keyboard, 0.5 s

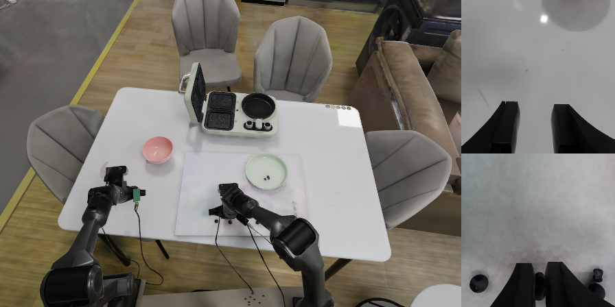R 27 997 388, -2 99 13, 100 1 8, 7. L -338 886 425, -4 88 47, 100 1 8, 24. Camera 1029, 2 83 56, 100 -3 0

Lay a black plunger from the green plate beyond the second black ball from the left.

R> d1 f8 s6 x4 L> x1
